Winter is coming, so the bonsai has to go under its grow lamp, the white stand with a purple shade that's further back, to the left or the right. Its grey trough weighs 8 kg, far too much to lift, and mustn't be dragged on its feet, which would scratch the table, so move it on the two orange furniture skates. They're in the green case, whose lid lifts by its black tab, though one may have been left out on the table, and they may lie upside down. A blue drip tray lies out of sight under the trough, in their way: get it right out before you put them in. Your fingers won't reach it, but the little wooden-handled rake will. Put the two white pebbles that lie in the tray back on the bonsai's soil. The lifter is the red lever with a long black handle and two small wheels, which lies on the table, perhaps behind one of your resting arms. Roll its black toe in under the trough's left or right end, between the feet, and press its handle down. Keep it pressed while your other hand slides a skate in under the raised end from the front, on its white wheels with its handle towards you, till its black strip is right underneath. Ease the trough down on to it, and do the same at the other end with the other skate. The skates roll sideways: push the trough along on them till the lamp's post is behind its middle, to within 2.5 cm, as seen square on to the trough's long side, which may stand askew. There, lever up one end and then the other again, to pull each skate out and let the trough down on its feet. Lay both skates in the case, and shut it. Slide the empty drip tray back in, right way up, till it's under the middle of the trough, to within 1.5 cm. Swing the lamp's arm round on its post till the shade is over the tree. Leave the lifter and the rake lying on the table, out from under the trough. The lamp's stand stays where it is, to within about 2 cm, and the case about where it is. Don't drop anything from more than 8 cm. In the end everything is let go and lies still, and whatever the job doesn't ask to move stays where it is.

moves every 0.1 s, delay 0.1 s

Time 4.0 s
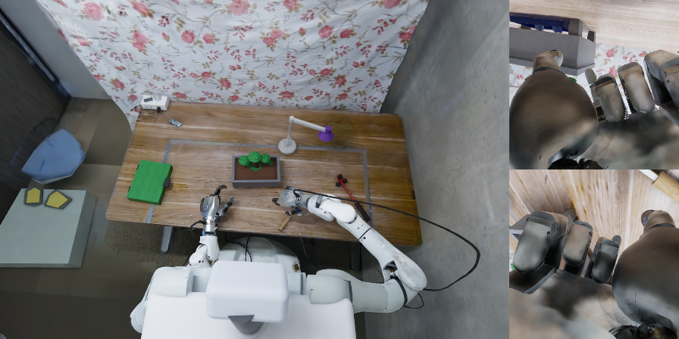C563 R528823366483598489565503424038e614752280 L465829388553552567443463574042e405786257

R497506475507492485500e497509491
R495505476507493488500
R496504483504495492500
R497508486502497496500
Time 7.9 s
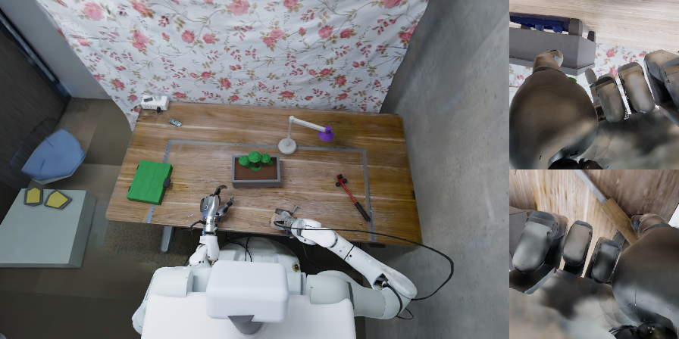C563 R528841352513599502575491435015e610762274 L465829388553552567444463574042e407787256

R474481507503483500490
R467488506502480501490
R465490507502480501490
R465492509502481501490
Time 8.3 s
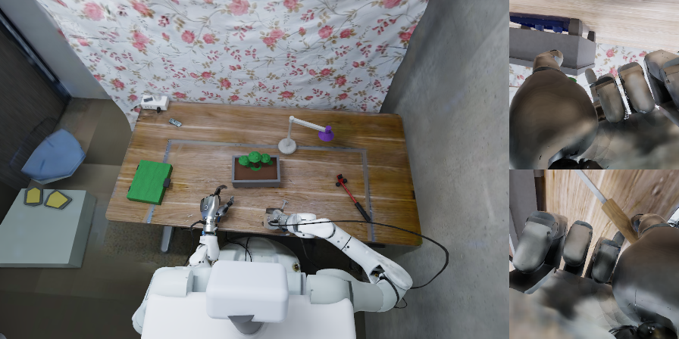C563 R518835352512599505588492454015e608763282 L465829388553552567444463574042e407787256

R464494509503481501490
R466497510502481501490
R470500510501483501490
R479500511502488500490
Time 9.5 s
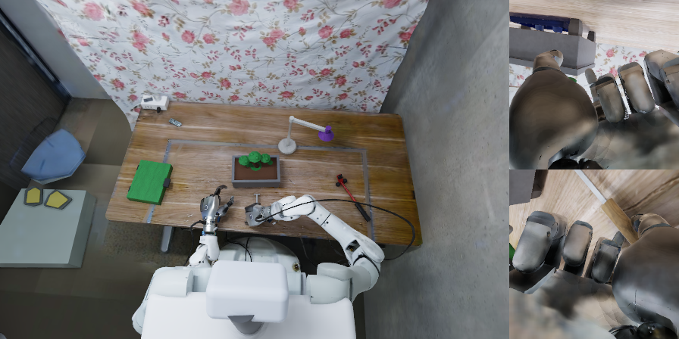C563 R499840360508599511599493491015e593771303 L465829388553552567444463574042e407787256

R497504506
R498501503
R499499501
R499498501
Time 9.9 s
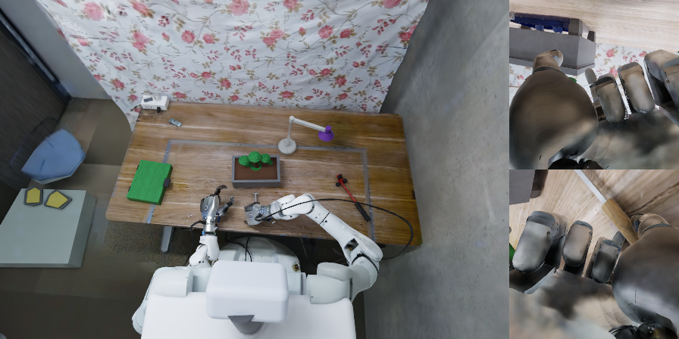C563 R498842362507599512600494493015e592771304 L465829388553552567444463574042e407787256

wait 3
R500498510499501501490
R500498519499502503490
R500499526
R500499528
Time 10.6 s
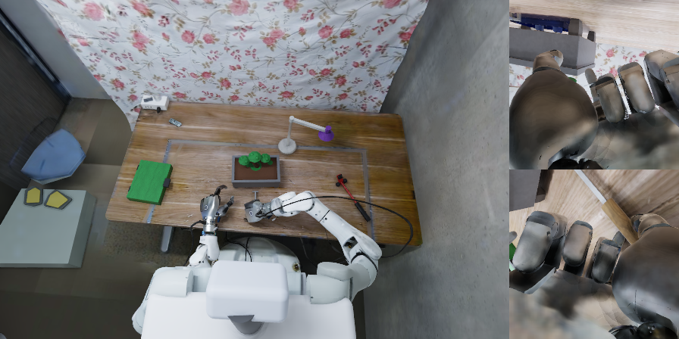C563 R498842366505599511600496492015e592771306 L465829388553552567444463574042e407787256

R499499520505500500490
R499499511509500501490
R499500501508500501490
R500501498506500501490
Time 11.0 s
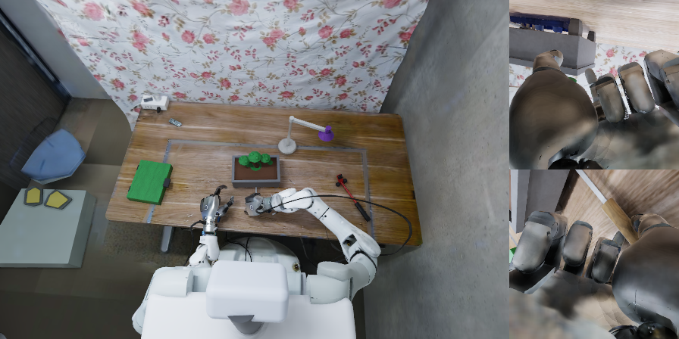C563 R498841374505598519600497491015e591770307 L465829388553552567444463574042e407787256

R499500507504500501490
R499500515
R499499522
R499499523502500500490
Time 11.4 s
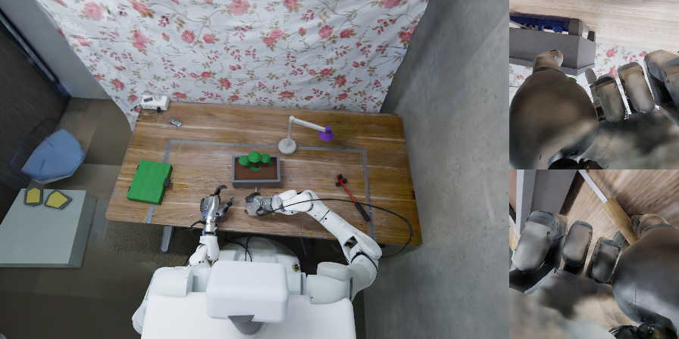C563 R498842376504597524600498491015e592770306 L465829388553552567444463574042e407787256

R499499523
R498499522
R499497515497500500490
R500497506492500499490
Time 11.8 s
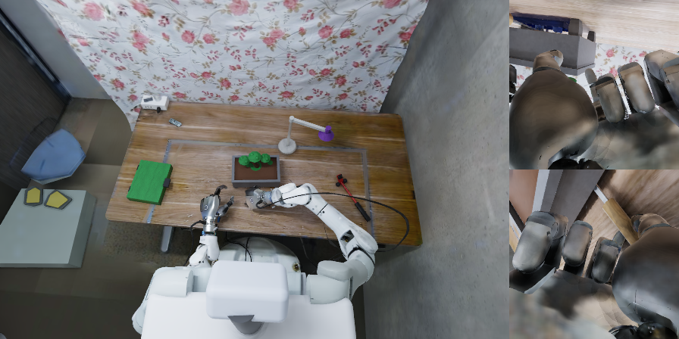C563 R498842385504597524600498491015e588769311 L465829388553552567444463574042e407787256

R500497503491500499490
R500497505492500500490
R501498496495500500490
R502500487
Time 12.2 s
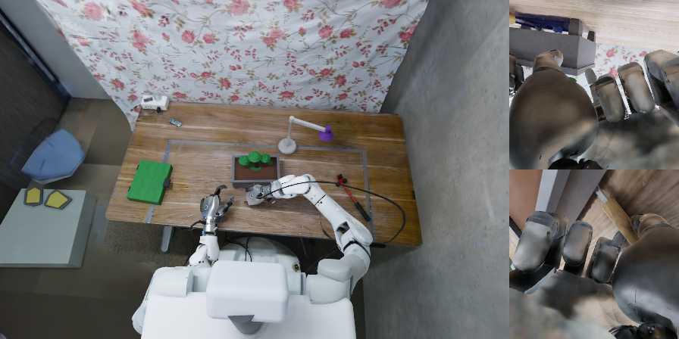C563 R498841385504599512600497492015e585767317 L465829388553552567444463574042e407787256

R502501479
R503501477
R502501472
R502501468
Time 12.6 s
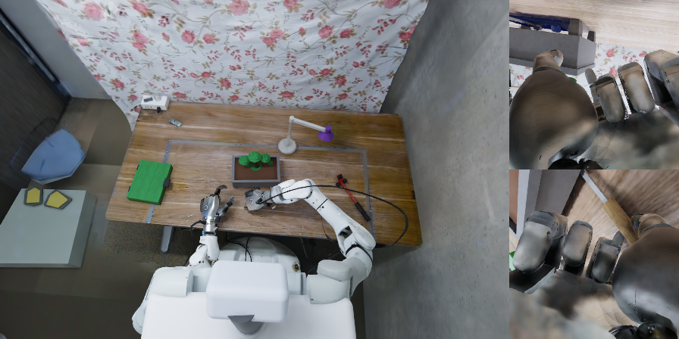C563 R498841377504599512600497492015e588769313 L465829388553552567444463574042e407787256

R502501465
R503502465
R503502465
R503501465
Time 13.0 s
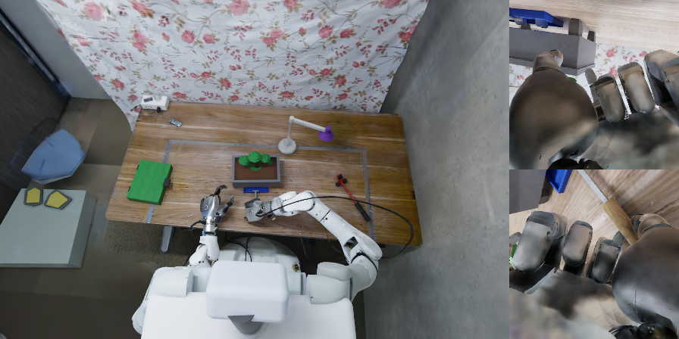C563 R498841364504599512600497492015e592771304 L465829388553552567444463574042e407787256

R502501465
R502501469
R502501477
R502501482
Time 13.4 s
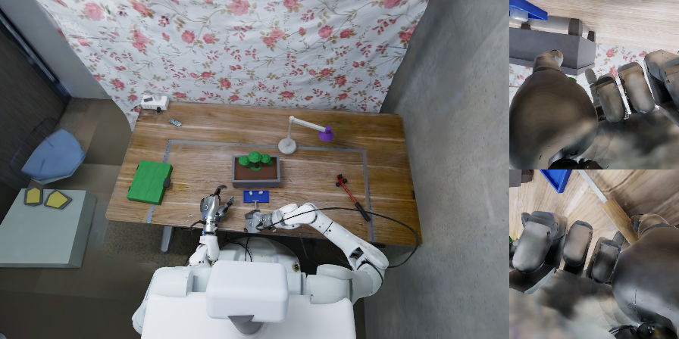C563 R498841352504599512600497492015e596771296 L465829388553552567444463574042e407787256

R502501485
R502501486
R502500489
R501500494
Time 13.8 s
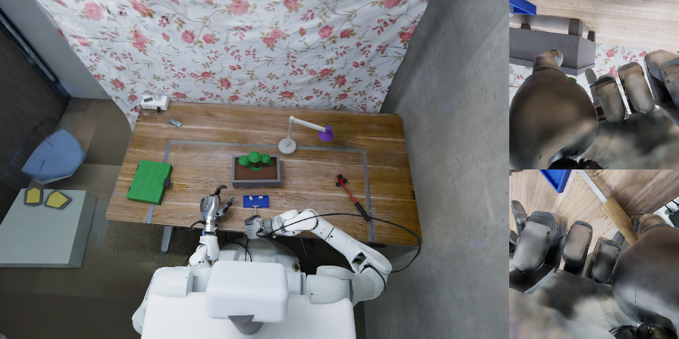C563 R498841346504599511600497492015e598771293 L465829388553552567444463574042e407787256

R501500495
R501500495
R502501493
R502500493
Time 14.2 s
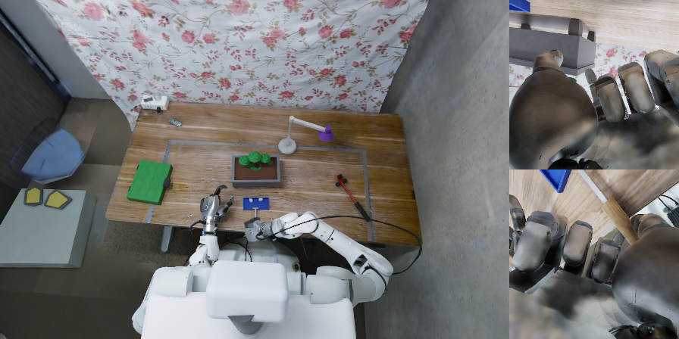C563 R498841343504599511600497492015e599771291 L465829388553552567444463574042e407787256

R502500493e505496498
R501500497
hold
hold
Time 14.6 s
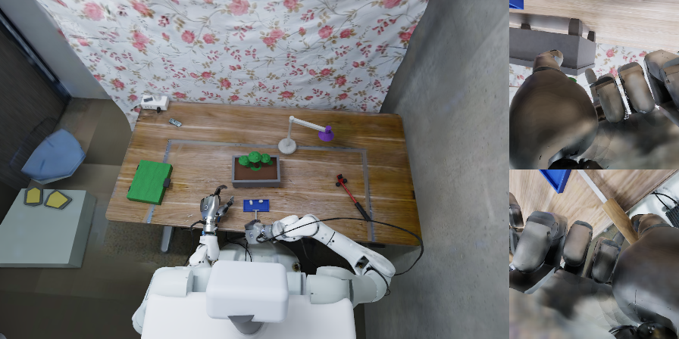C563 R498841341504599511600497492015e600770290 L465829388553552567444463574042e407787256

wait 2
R501491504 L486496503500497505500
R500482508 L472493507500495510500
R500479513 L468490508500495511500
R488482516 L468490508500494510500
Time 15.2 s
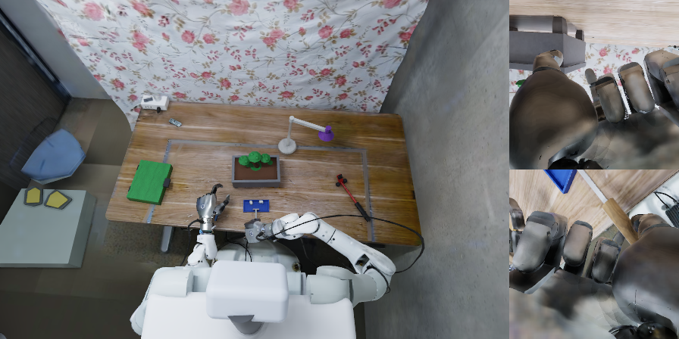C563 R498837342504599510600497492015e600770292 L458828390545557569444459571042e405786255

R475485516 L467489507500493510500
R470487514 L469490507500493510500
R468493514 L469489507500493510500
R466498515502499501490 L469489506499493509500
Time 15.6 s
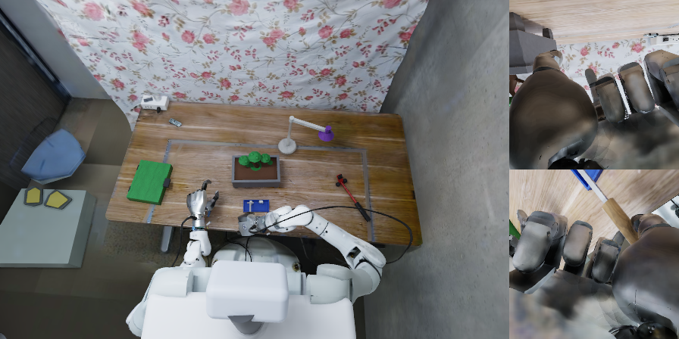C563 R490832348504599511600497491015e593773299 L445824394530562572444450566042e403784255

R464500514 L469488506500493509500
R464501513 L469488506500493510505
R464502514 L469489506499493510505
R464503514 L470487506499493509500
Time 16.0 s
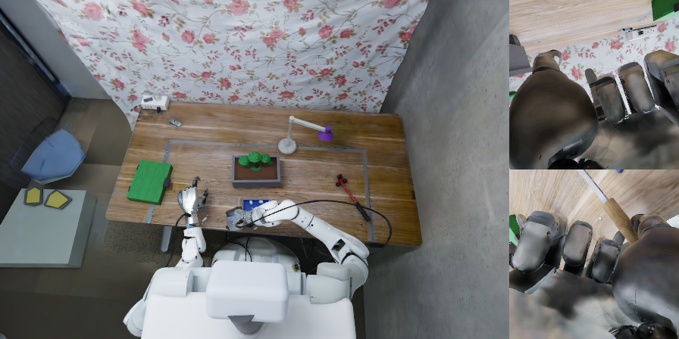C563 R476833354504599513600497492015e581776307 L432821396513566574445443561043e401783255

R465505514501500500490 L470485507499493509500
R465506514 L471484507499493510500
R466506512 L472484506500493510500
R473510509501499500490 L472483506499492510500
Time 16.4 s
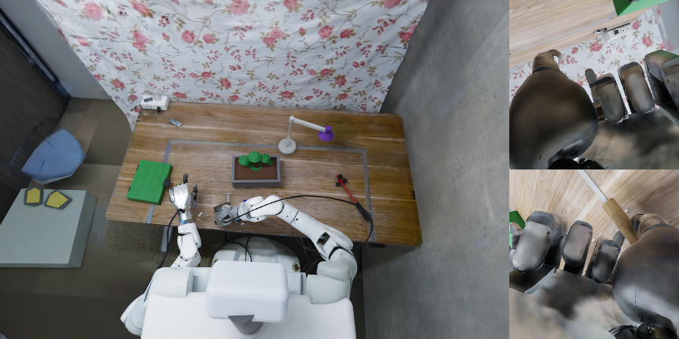C563 R463835360504599513600497492015e569778313 L420817399495568573447437556043e399783257

R480514507 L470483506498490510500
R488512503 L479484506499493507500
R494512500 L481484505498492508500
R497513500 L477483504497490510500
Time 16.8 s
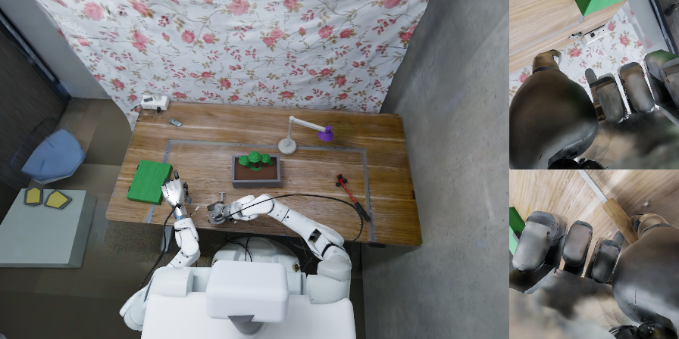C563 R457840363504599515600497492015e563778316 L408812400477569569449431551043e397783262

R499511499 L486485506499494507500
R499505498499500500522 L488488505498494506500
R499501499500500501522 L485490503497492507500e510507509
R499500499500500501514 L487488505498493507500e516510505
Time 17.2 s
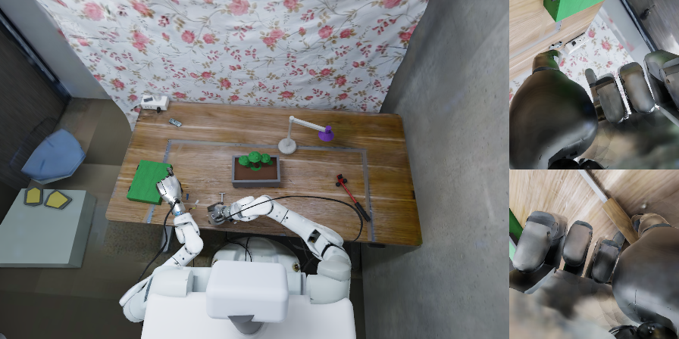C563 R457843363504599515600497492023e562778316 L401807401461567563451427548043e396783268

L490496502499494503500
R500501498 L491496501499495502500
R500501498 L492493501499495503500
L494493502499496503500e519509497
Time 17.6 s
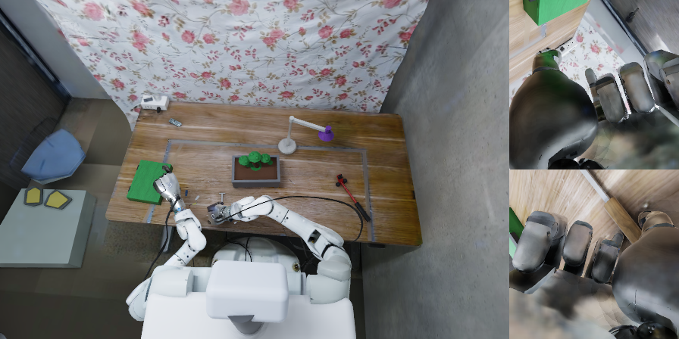C563 R456843363504599515600498492031e563778315 L397804402452566558452425546043e401786269

L495495503499496502500e524511494
L491499498499494501500
L491499499498495502500
L494496501499497502500
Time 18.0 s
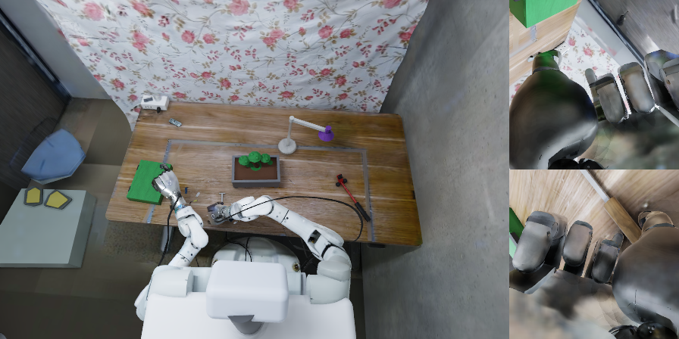C563 R456843363503599515600498492031e563778315 L395803402446565554453424545043e407788269

L496495502e511504498
L499498501e511504497
L498500499
L499499499
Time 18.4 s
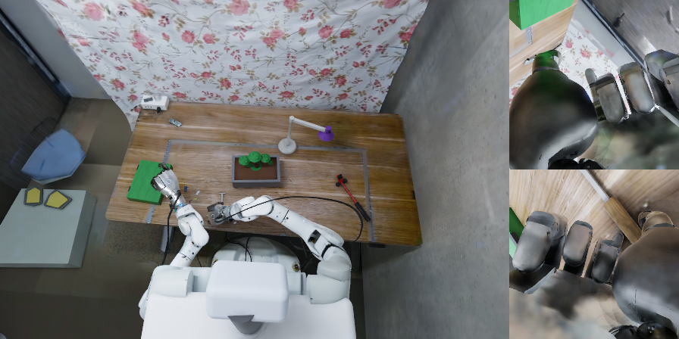C563 R456843363503599515600498492031e563778315 L394802403444564552453423544043e409790269

hold
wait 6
R500490500 L504515500499500500500
R500479500 L507529500497501500500
R500472506 L509536500496502500500
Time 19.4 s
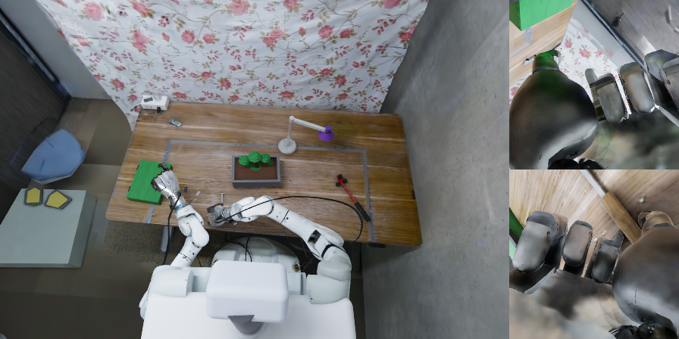C563 R457842361504599513600497493031e563778316 L394805402444564552454423544043e411790268

R512474517501498502500 L508533500e521506498
R524478522500494503500 L508533500500499500500e528508500
R534481529501493502500 L507538497500498498500
R521485524502497501500 L505524499
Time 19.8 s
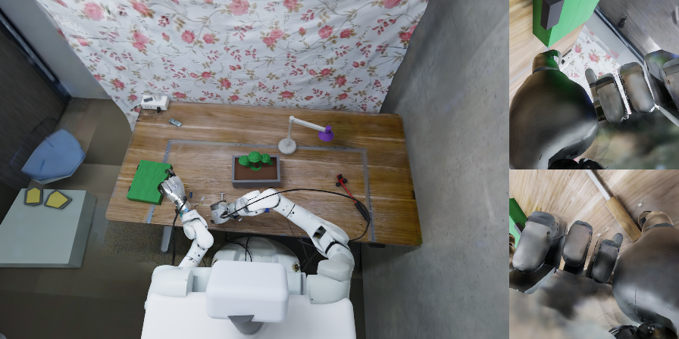C563 R462834362500599511600500501031e568775318 L397818402444565552455424546043e418792268

R521488523501497501495 L504521501501499499500
R526489520499493502495 L503526502e524504507
R536489529499493502500 L504536500501499500500e528505509
R523489524501497501500 L501524499
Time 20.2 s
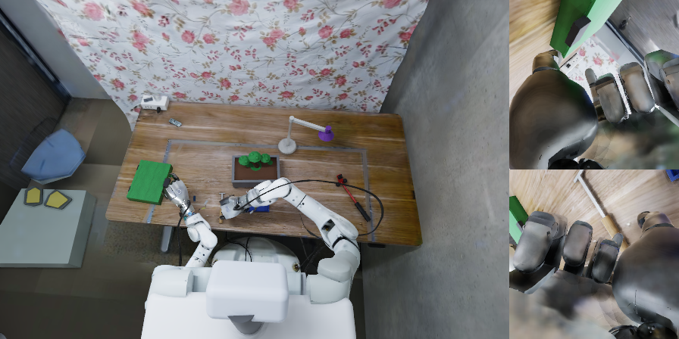C563 R470832366497600509600502509029e574769322 L399826402444564553454423545043e423793269

R522490523500497500500e513476515 L500510500
R524491519498493501500e513470518 L500499502
R531493525500494499500
R525492523501495500500
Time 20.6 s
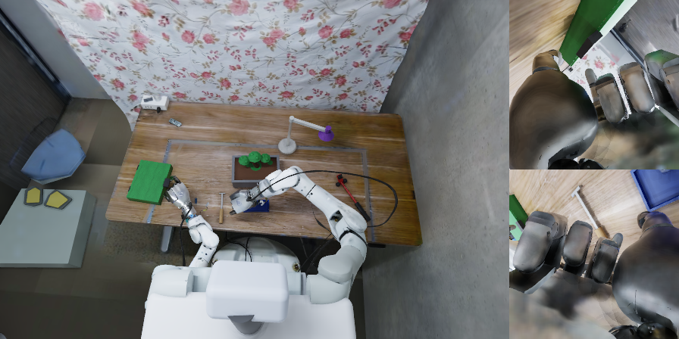C563 R482830371494600504598505519029e580760327 L399832402444564553453423544043e428794271

R511494514 Le508501499
R508499512500498499500e503483510 Le508501499
R508502510499497500500e501482511 L499502498
R511502514501497499500 L499502499
